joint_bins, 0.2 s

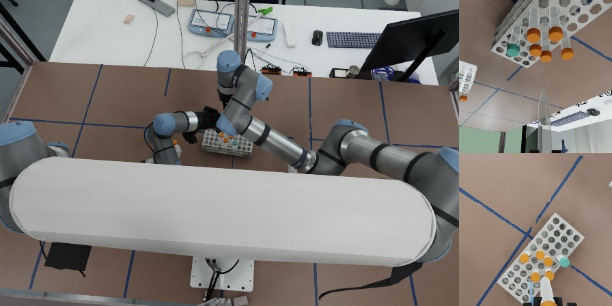R joints 42 -20 87 -120 118 113, 521 20 332, 0 0 -100, -83 -56 0, 36. L joints -36 -121 -101 -146 -96 -205, 513 31 292, 47 -69 -54, 83 56 -1, 15. Camera -151 -27 1394, 42 3 -91, 7 -100 0

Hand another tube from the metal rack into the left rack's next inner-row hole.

128 128 128 128 128 128 103 140 147 122 119 148 122 0
